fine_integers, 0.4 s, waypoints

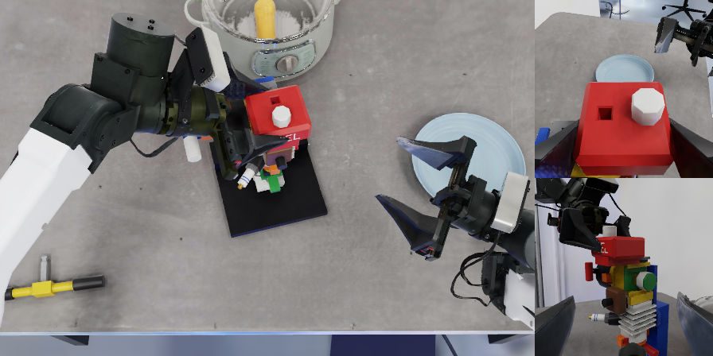R 280 -159 270, 42 88 21, 91 -42 -2, 79. L 336 -5 314, 19 -85 -48, -97 -23 2, 64. Camera 2 6 878, 41 -1 -91, -2 -100 0
28032,-15875,27008,-13346,-8280,-16337,7880,33568,-548,31383,17799,-13922,10336,6397

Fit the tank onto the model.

28030,-15876,27017,-13346,-8274,-16333,8012,34654,-304,31388,17763,-13981,10283,2284
